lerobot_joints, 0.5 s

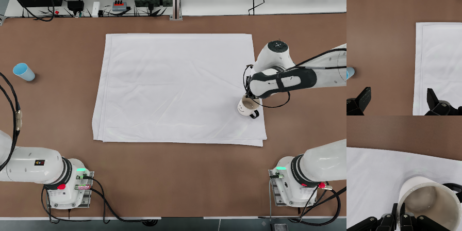R joints 3 3 20 -150 1 150 108, 379 -353 77, -6 -1 -100, -99 -11 6, 8. L joints -3 9 1 -84 0 96 -1, 621 520 446, 6 0 -100, -2 -100 0, 89. Camera -98 23 1035, 36 1 -93, -1 -100 -1
{"right_j1.pos": 3.1, "right_j2.pos": 3.5, "right_j3.pos": 20.5, "right_j4.pos": -150.3, "right_j5.pos": 1.0, "right_j6.pos": 150.1, "right_j7.pos": 107.6, "right_grip.pos": 9, "left_j1.pos": -3.0, "left_j2.pos": 9.2, "left_j3.pos": 1.0, "left_j4.pos": -83.6, "left_j5.pos": 0.3, "left_j6.pos": 95.7, "left_j7.pos": -1.0, "left_grip.pos": 100}

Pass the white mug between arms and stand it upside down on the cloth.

{"right_j1.pos": 3.9, "right_j2.pos": -6.6, "right_j3.pos": 21.3, "right_j4.pos": -143.0, "right_j5.pos": 7.0, "right_j6.pos": 135.7, "right_j7.pos": 102.9, "right_grip.pos": 0, "left_j1.pos": -3.0, "left_j2.pos": 9.3, "left_j3.pos": 0.9, "left_j4.pos": -83.8, "left_j5.pos": -0.1, "left_j6.pos": 95.8, "left_j7.pos": -1.4, "left_grip.pos": 100}
